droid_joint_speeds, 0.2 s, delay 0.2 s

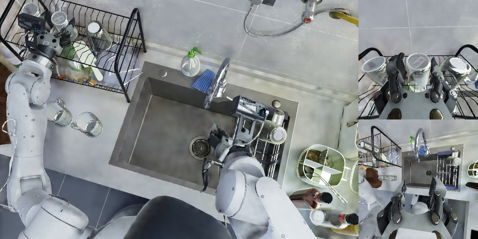R joints 86 -70 -38 -109 95 37 26, 390 5 449, 57 35 -75, 23 -94 -27, 62. L joints 84 -52 -127 -99 48 -11 -28, 499 610 330, 98 21 -3, 21 -98 -1, 60. Camera 185 19 1173, 23 13 -96, 49 -87 0

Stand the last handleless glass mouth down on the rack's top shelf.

[0.00, 0.00, 0.00, 0.00, 0.00, 0.00, 0.00, 0.48, 0.01, -0.01, -0.01, -0.02, 0.01, -0.01, 0.00, 0.84]
